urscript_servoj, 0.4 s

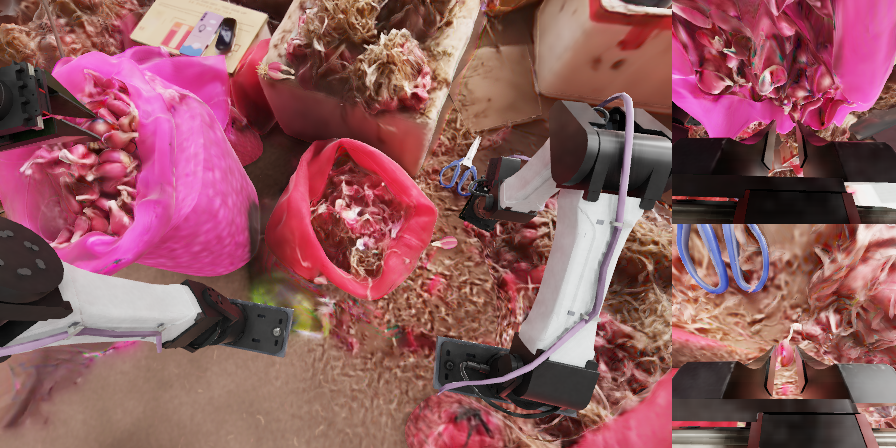R joints -2 154 59 25 7 19, 342 -251 56, 32 -13 -94, -37 -93 0, 29. L joints 47 94 94 -79 2 -67, 244 434 520, 17 12 -98, 90 38 20, 31. Camera 59 4 871, 26 13 -96, 17 -98 -8
servoj([-0.0323, 2.6900, 1.0252, 0.4340, 0.1207, 0.3259]) # right
rq_move(170) # right
servoj([0.8180, 1.6366, 1.6456, -1.3804, 0.0407, -1.1612]) # left
rq_move(163) # left

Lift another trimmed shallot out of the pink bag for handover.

servoj([-0.0337, 2.6996, 1.0325, 0.4376, 0.1237, 0.3268]) # right
rq_move(255) # right
servoj([0.8192, 1.6374, 1.6257, -1.3555, 0.0365, -1.1519]) # left
rq_move(162) # left
